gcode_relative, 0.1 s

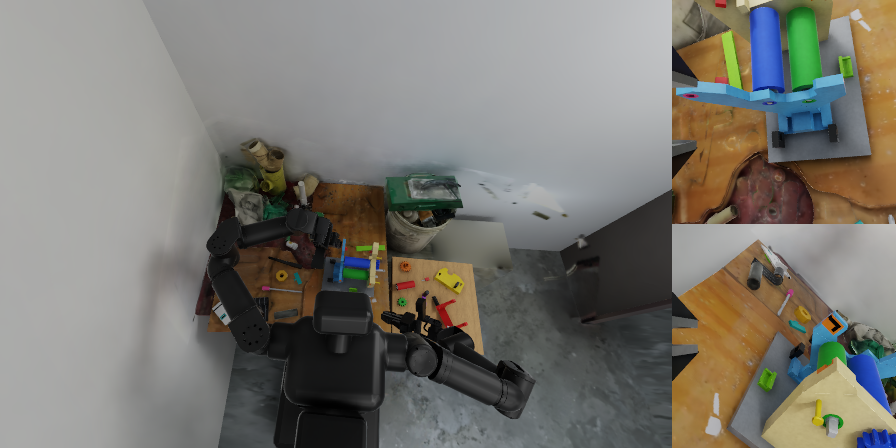R 177 -202 123, 29 87 -39, 67 -48 -58, 12. L 419 49 287, 21 -20 -96, 17 97 -17, 39. Camera -85 14 1424, 47 2 -88, 9 -100 2

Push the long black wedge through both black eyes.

T1 G91 G1 X0.0 Y0.0 Z0.0 A0.0 B0.0 C0.0 S11.6
T2 G91 G1 X-0.1 Y12.0 Z-8.5 A0.4 B0.3 C4.2 S37.8
